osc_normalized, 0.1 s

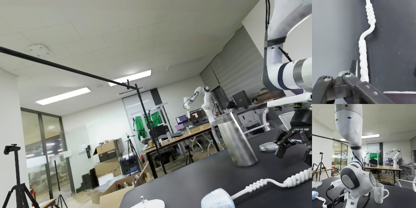R 447 73 46, 1 81 -59, 100 -1 1, 81. Camera 21 411 263, 98 -3 21, 5 -94 -34

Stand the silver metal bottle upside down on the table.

[0.015, -0.022, 0.057, -0.019, -0.100, 0.019, -1.00]
